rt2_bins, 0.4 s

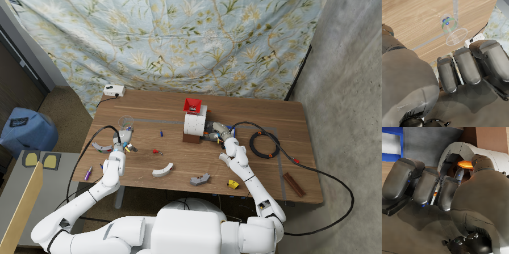R 631 -59 121, 10 56 -82, -98 21 2, 23, tips -35 -155 233, -32 -187 233, -9 -152 134, 12 -153 130, 32 -157 124. L 497 356 191, 24 10 -97, 90 36 26, 95, tips -66 118 226, -70 232 225, -23 155 128, -2 156 126, 18 164 119. Camera -106 5 1329, 54 2 -84, 6 -100 1

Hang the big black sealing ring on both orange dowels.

0 127 114 129 128 128 129 174 127 129 128 127 126 129 128 128 128 128 128 128 128 128 128 128 128 128 128 128 128 0 128 128 128 128 128 128 128 128 128 128 128 128 128 128 128
